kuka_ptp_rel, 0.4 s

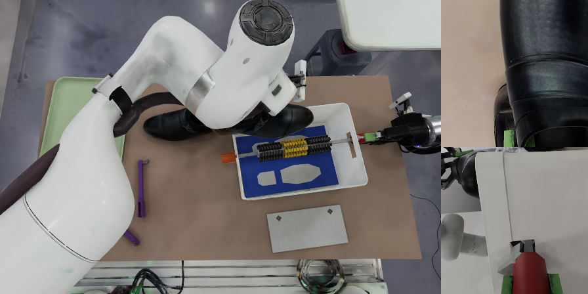R joints -44 41 15 -104 54 74 -54, 502 -426 99, -10 100 1, 0 1 -100, 29. L joints -35 30 -8 -68 11 103 43, 567 -53 229, 12 3 -99, -99 -7 -12, 4. Camera 305 3 847, 23 -1 -97, -2 -100 0

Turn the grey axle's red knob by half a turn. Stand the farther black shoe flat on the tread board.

R: GRIP(0.0)
L: PTP_REL {A1 -3.76, A2 2.80, A3 -0.60, A4 4.30, A5 0.96, A6 -2.00, A7 -3.92}
L: GRIP(0.0)
